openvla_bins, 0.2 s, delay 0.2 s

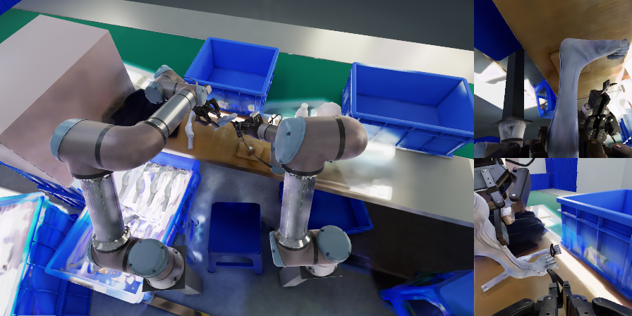R -2 -158 1175, -65 -27 71, 69 -60 41, 9. L -80 -159 1102, 74 62 27, 53 -78 34, 36. Camera 1066, -1 -53 -85

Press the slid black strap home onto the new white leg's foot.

125 127 128 128 126 125 26 128 128 128 128 128 128 58
